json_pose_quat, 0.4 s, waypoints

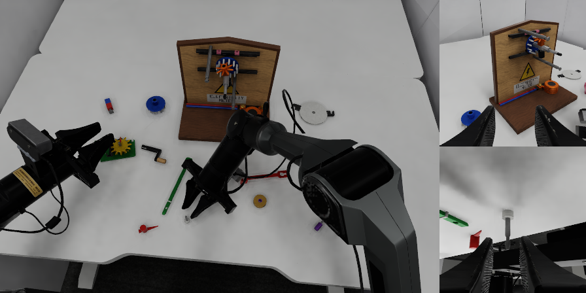R 233 39 45, -53 47 -71, -66 -75 0, 20. L 296 204 219, 82 -54 -17, -55 -84 0, 31. Camera 16 -43 702, 50 5 -87, 10 -99 0
{"right": {"position": [0.233, 0.039, 0.045], "rotation": [0.135, -0.864, 0.328, 0.357], "gripper": 0.020}, "left": {"position": [0.296, 0.204, 0.219], "rotation": [0.184, 0.735, -0.218, 0.616], "gripper": 0.031}}

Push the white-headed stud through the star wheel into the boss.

{"right": {"position": [0.235, 0.037, 0.048], "rotation": [0.136, -0.863, 0.332, 0.356]}, "left": {"position": [0.297, 0.204, 0.219], "gripper": 0.032}}
